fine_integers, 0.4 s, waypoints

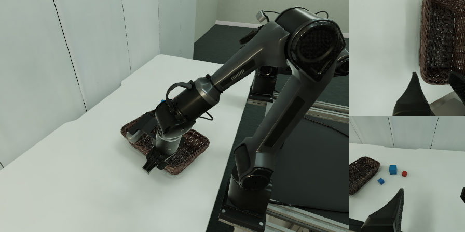R 110 -286 288, 85 15 -51, 16 -99 -1, 100. L 224 281 130, 25 -35 -90, -27 -92 28, 56. Camera 37 673 588, 30 -75 -59, -93 -37 0
10981,-28630,28801,-26397,-2084,-15086,9980,22382,28118,12954,27663,-3260,4228,5650

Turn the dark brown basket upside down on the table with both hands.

10981,-28630,28802,-26397,-2084,-15087,9980,22955,27484,10300,27388,-2931,3829,5566
